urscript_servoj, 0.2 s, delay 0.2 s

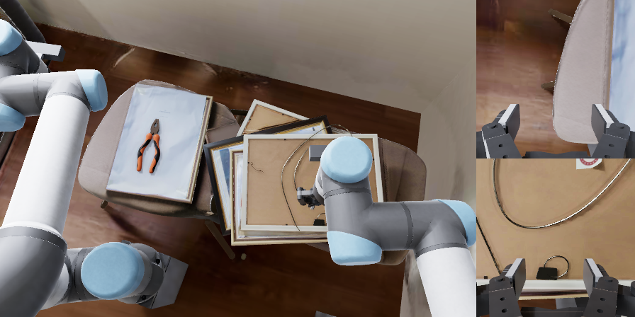R joints -159 -105 122 -103 -95 3, 287 -81 225, -2 -10 -99, 30 -95 9, 50. L joints -156 -97 120 -113 -90 14, 317 604 197, 0 1 -100, 18 -98 -1, 62. Camera 56 46 1111, 29 10 -95, 33 -94 0
servoj([-2.7796, -1.8388, 2.1265, -1.8058, -1.6596, 0.0609]) # right
rq_move(105) # right
servoj([-2.7168, -1.6902, 2.0945, -1.9756, -1.5635, 0.2439]) # left
rq_move(69) # left

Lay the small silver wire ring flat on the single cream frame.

servoj([-2.7921, -1.8618, 2.2401, -1.8966, -1.6602, 0.0481]) # right
rq_move(142) # right
servoj([-2.7168, -1.6888, 2.0935, -1.9753, -1.5639, 0.2440]) # left
rq_move(68) # left
